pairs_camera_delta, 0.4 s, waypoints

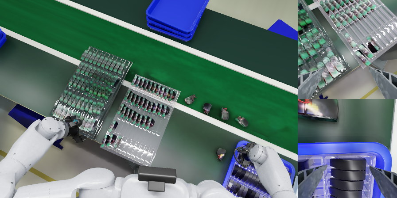R 542 321 1172, 6 22 97, 48 -86 16, 73. L -337 160 1060, 35 10 93, 55 79 -29, 82. Camera 1258, 1 -35 -94

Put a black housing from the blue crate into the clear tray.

R: position x=+0 y=+5 z=+17 rotation rx=-0.3 ry=+0.1 rz=-0.1 grip=-2 | L: position x=+0 y=+0 z=+0 grip=+1
